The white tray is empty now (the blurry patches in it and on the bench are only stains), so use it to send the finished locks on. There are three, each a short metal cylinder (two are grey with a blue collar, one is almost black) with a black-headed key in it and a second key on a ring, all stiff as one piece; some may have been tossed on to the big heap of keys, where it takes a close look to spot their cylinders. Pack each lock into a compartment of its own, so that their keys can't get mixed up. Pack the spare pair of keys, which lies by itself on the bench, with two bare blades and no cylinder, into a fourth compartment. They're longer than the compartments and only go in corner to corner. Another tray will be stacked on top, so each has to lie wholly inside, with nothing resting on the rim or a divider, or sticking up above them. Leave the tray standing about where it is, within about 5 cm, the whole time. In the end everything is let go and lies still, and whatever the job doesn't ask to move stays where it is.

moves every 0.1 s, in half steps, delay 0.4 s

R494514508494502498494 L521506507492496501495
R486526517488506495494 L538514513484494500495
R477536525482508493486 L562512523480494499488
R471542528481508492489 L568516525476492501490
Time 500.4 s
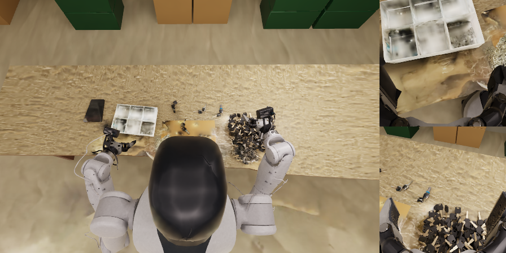C571 R579721350472528592596499529121e574751232 L410751325525559577595501469120e416739205

R474534525484504494493 L565508522482496500494
R474534525484504494488 L562510523483496499490e472508560
R474542528481508492489 L563518524479492501491e464504572
R473538527482506493492 L560516521479494503494
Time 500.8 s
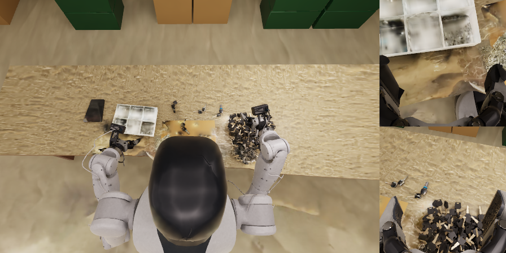C571 R577727354478538590597497524109e573751235 L417755328520569569597497475111e415741211

R471538528482506493487e509494536 L565514522479494501489
R473542530478510492488e510490542 L568518525477492499490e373442616
R474538525481506492493 L557518522479496503494e371424619
R473536527484506492488 L545518521478496508490
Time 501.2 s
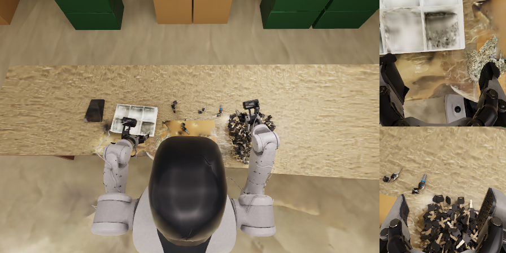C571 R572735360485550585598495520096e573751242 L428759332515579559598495482099e410743225

R474542528479508491489 L559518523476494504490
R470538527481506495492 L549514525479494506494e476426623
R473536530482508493487 L551516524479494506490e501432615
R473542530479508491488e494482552 L555518527478492505490
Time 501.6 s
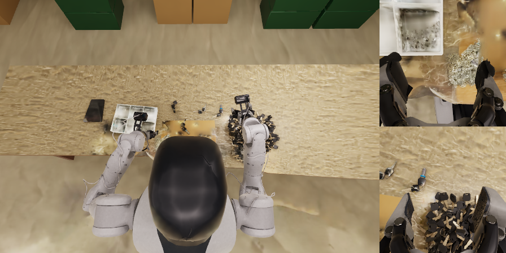C571 R568743365494562578599492514082e573749250 L441763335513588546599491490088e394734246

R471538528482506493493e495482547 L551514526481492505493
R477536528482508493488 L555514525479492503489
R474542528478510492489 L561518524476490501491
R473538527481506492492 L555514525479492501494
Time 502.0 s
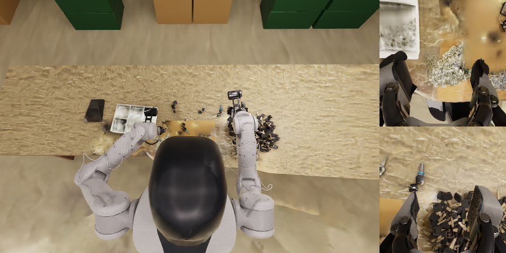C571 R563752371502573569599488509066e570747259 L453767339509595530600491497075e390721270

R474536528482506493487 L553516523479490503490
R474542528481510492488 L559518523476488504490
R474538525481508492493 L556516520479488503494
R477532522484506494489 L546512520483490504490
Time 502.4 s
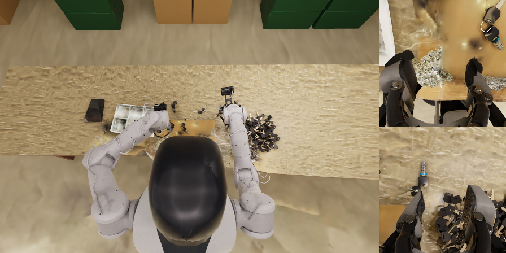C571 R558760376511581557599484505052e566743269 L465771343508599515600491504063e401714286

R482524519487506494490 L540512515483490504491
R484520516488504495494 L534510512486492504494
R486516514491502498500 L524508512490496502500
R491514511494504498500 L521506509492496501500
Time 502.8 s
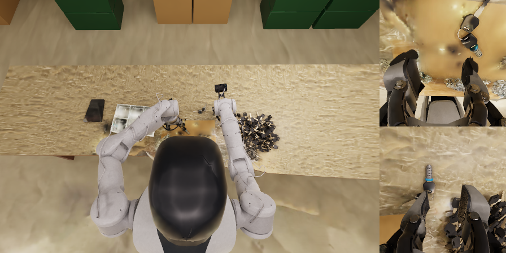C571 R554769381518587546598479502039e560738278 L476774347507600499599493512052e415709296

R495508506 L512504505494498501500e524478512
R495506506497500497495 L510502503494498501500e518476512
R495506506497500497495 L505502509
R492506506496502499500e478488511 L511504506497498500500
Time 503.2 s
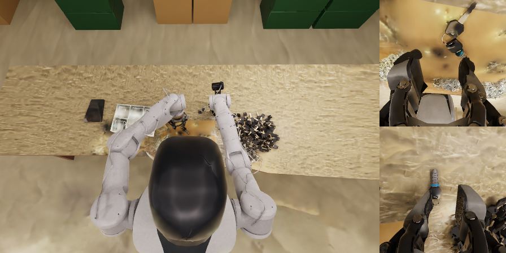C571 R551773384522590538597476501031e556733284 L483776350506599490599496517045e427705301

R493506505e477488509 L512504505494498501500
R492506504497502500500 L512502505e526478509
R496508505496502499500 L513502503497498500500e524476509
R496504505 L499502507
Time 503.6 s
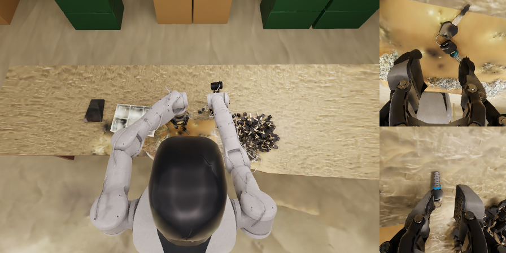C571 R550775386524590536597474500027e554731286 L485777350506599487598497518045e432702302

L499502504
hold
hold
hold
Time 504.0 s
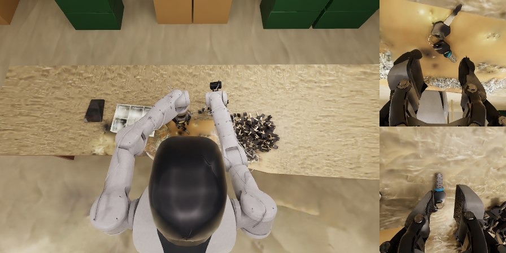C571 R549776386525591533597474500027e551729288 L488778351506598484598497520045e436699303

hold
R501506496499500504500 L501502498498492499495
R501510493500500510500 L502504494500482497495
R504518485500500518505 L502512491499476494500
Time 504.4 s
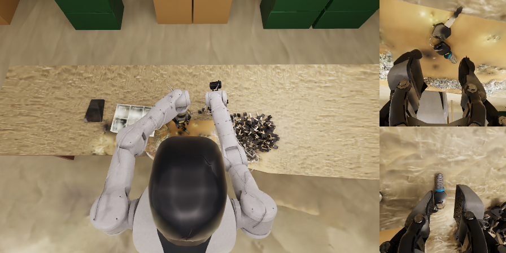C571 R549776387525591533597474500027e551729288 L488778351506599484598498520045e436699303

R507514488501502511505 L503508490501482496500
R510516485500502513500 L502508488506474499500e487382528
R504520483501502521505 L491508492512464505500e483372527
R511526478500502526505 L483518486511450506500e473388520
R509534479499502520505 L470528483506438505500e464416512
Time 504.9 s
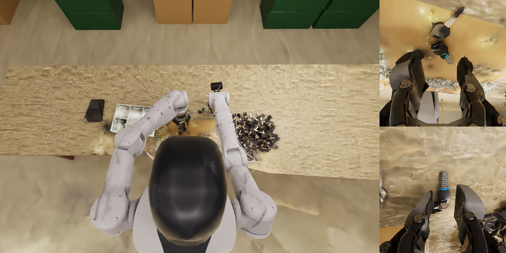C571 R549778385517593533598482499029e552731286 L489779350511598483595494530041e435699303

R510536485500502513500 L463536479505432507500e452446505
R505532491499500507500 L458548478502440507500e462470502
R504526495 L459556477498454509500e479488501
R503522497 L467552480498472509500
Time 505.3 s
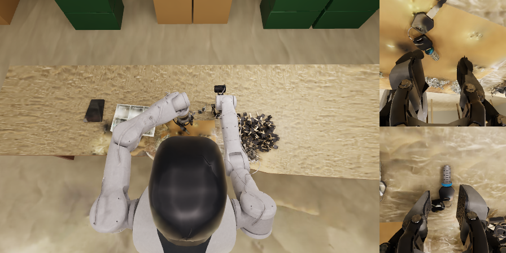C571 R549782382504594533600497498035e554735282 L495779349518598488591488539041e433690306

R504522495 L484534492499494504500
R503512497 L500512497
R503506497 L500506497e512490502
R501502498500500500463 L500502497500500500460e509488502
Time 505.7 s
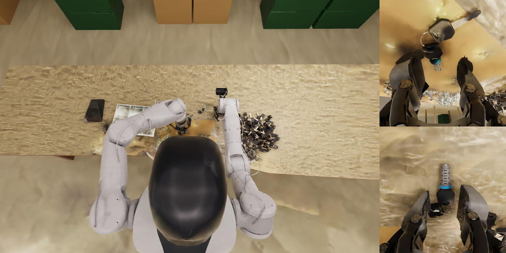C571 R550787381499594534600501498037e555736280 L491786346519598495576488564041e429685306

R501502498500500500463 L497502500500502503460
R501502498500500500476 L498500499500502500473
R501502498500500500477 L498500499500500500478
R501502498500500500477 L498500499500500500478
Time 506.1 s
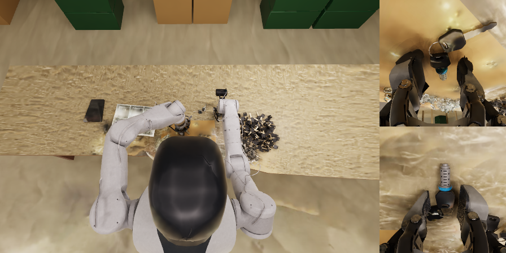C571 R550789380499594533600501498031e555737280 L490789346519598495575489565034e430685306

R501502498498500499477 L500500500500500500478
R501486498 L501484498
R501470498 L500468497
R502448504 L500450500
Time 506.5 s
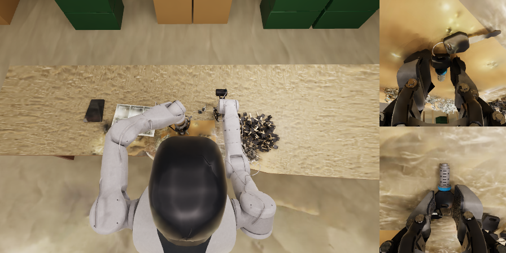C571 R550789380499594534600501498024e555737280 L490789346519598495576489565023e430685306

R503438505 L502442501e499442502
R503446505 L502450501e509442502
R502460504 L496462505
R500478503 L497482500
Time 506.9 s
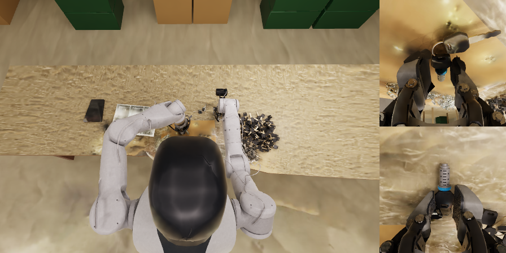C571 R550786380499595532600501498024e555736280 L490785345518598495576489565023e429682307

R500490503 L500494497
R502496501 L501500496
R502496501
R502496501
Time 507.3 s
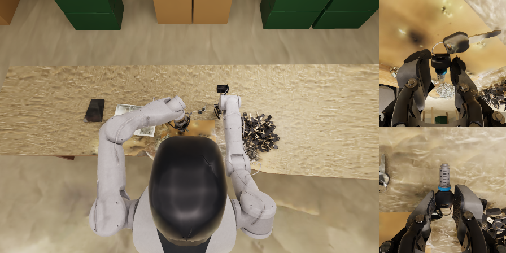C571 R550777380500595533600501498024e556735281 L490777346519598495576489565023e429673307

hold
hold
hold
R488500495500492500490 L482500500499504502490
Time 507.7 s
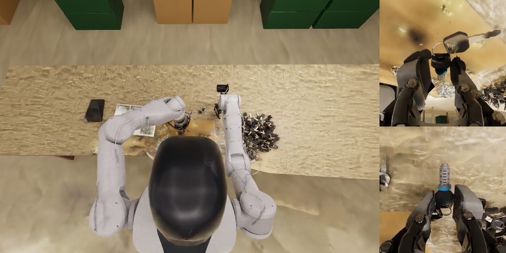C571 R550777380500594533600501498024e556735281 L490776346519598495576489565023e429673307

R475502490500482500490 L465498502499508504490
R460506482500472500490 L439498504499512507490
R457508477500468500490 L429496504498516509490e498464496
R474506484500478497490 L446498505498510506490e511464496
R472506484498478499490 L443498510501512508490
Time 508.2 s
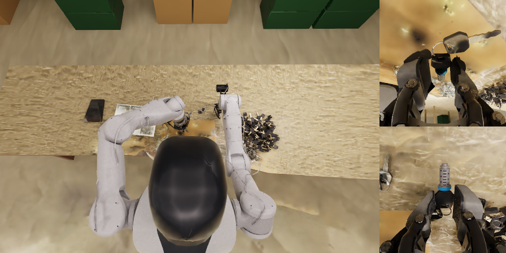C571 R549776380499594533600501502024e556735281 L488776346518598494577490563023e429672307

R462506484500472500490 L434498508498516509490
R467502486501476498490 L438498506499512507490
R464504483500476500490 L440496507499512507490
R458506481500470500490 L432496504498516509490e503476497
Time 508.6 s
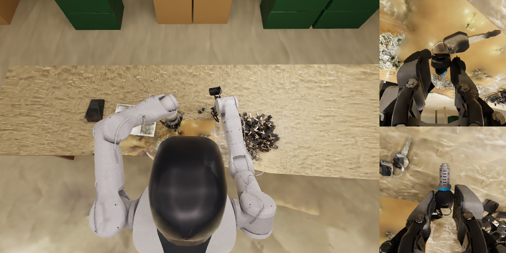C571 R541777376492594532598501520024e561737280 L477776346513599491583494556023e427667306

R464506483500476500490 L440498507499512507490e505478497
R464506483500476500490 L437496507499514507490
R456504481500470500490e519494505 L431496505498516509490
R460504482500476500490e525490508 L438496506499512507490
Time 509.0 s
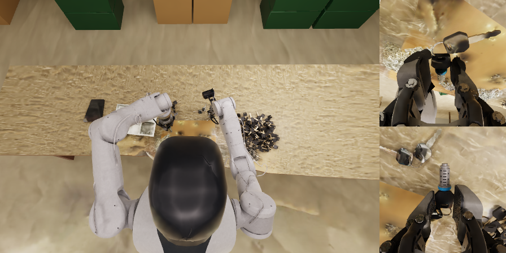C571 R533777373486594531592501538024e563737279 L464775347507599489589499546023e426664305

R469502487500476497490 L438498506499512507490
R462502484500470500490 L431498505498516509490
R463504485500476500490 L439498504496514507490
R462504484500476500490e515488510 L438496506499512507490
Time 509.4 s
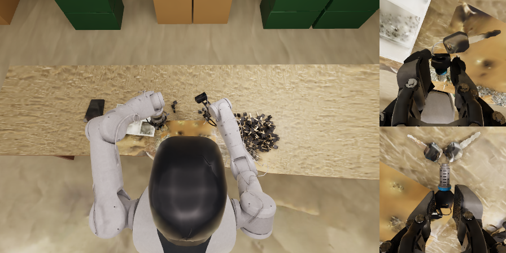C571 R525778370481594527584501555024e564737279 L452775348501599487593504537023e425661305

R453504482500470500490e518482515 L430496507499516507490e475498495
R471504489501476498490 L438496503498512506490e475502495
R467504486500476500490 L442498504498512506490
R460504482500470500490 L432498504498516509490
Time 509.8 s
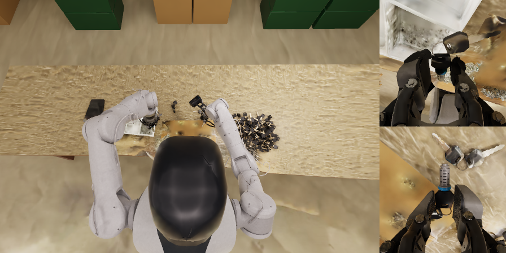C571 R518779366477594524573501569024e565736280 L440774349494599486596509527023e424660304

R460502485500474500490e510480519 L438498503498512509490
R459502484500476500490e512474523 L439496504498512506490
R466504485501472498490 L431496505498516506490e474504494
R467504486500476500490 L437496505499512507490e474504494
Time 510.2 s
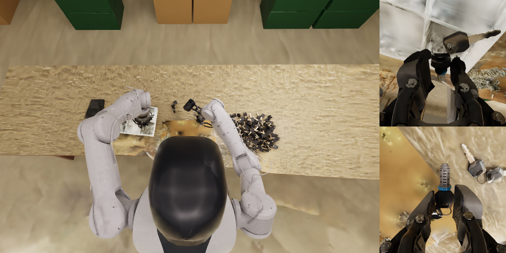C571 R510779363473594519558500582024e567733282 L427774350488598486598514516023e420659304

R463502485500476500490 L442498504498512506490
R454502483500470500490e495474525 L435498503496516507490
R459502484499476502490e500470526 L436498502498512509490
R469502487501476498490 L438498500498512509490
